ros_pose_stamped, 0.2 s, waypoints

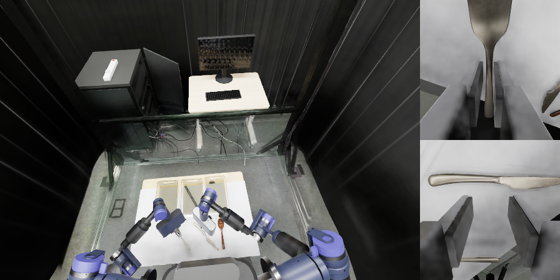R 281 27 113, -5 6 -100, -76 -65 0, 28. L 274 182 69, -30 -23 -93, 57 -82 2, 9. Camera -58 -16 1354, 64 -3 -77, -8 -100 -3
right_pose: {position: {x: 0.2813, y: 0.0271, z: 0.1130}, orientation: {x: -0.907, y: 0.419, z: 0.036, w: 0.017}}
right_gripper: {position: 0.0282}
left_pose: {position: {x: 0.2739, y: 0.1824, z: 0.0689}, orientation: {x: 0.937, y: 0.294, z: -0.179, w: 0.065}}
left_gripper: {position: 0.0086}

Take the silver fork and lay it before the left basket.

right_pose: {position: {x: 0.2901, y: 0.0332, z: 0.1049}, orientation: {x: -0.972, y: 0.235, z: 0.017, w: 0.006}}
right_gripper: {position: 0.0272}
left_pose: {position: {x: 0.2720, y: 0.2395, z: 0.0638}, orientation: {x: 0.975, y: 0.113, z: -0.191, w: 0.029}}
left_gripper: {position: 0.0000}
